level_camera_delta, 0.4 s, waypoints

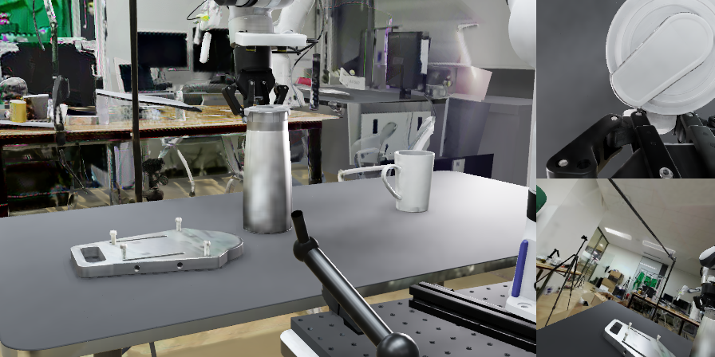R -19 151 1293, 8 97 -21, -93 0 -36, 27. Camera 338, 0 19 98, 100 0 0

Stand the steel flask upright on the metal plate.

R501499497501500499474
